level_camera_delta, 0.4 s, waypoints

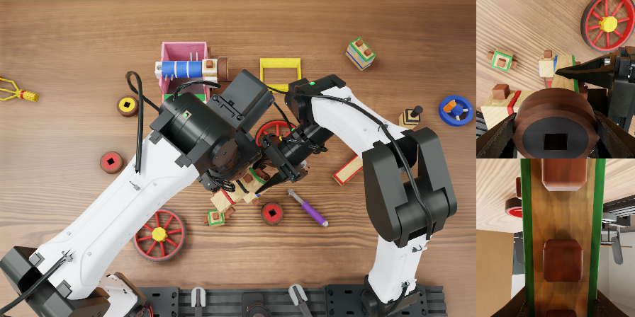R 30 776 210, -70 50 -51, 60 2 -80, 31. L -15 662 212, 14 98 14, 79 -20 58, 51. Camera 905, -1 95 32, 100 1 0

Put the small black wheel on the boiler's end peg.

R499497499498501502469 L517497485503500494459
